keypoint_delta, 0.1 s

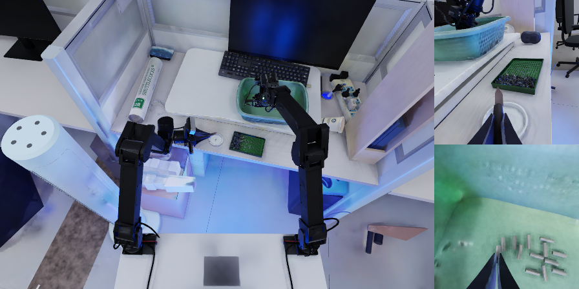R 210 833 721, -5 81 58, 100 -1 9, 4. L -26 880 569, 98 10 14, 14 7 -99, 11. Camera 873, 2 86 51, 100 -2 0

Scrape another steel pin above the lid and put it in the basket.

R505505504505502498496502497 L500500500498499511501501490
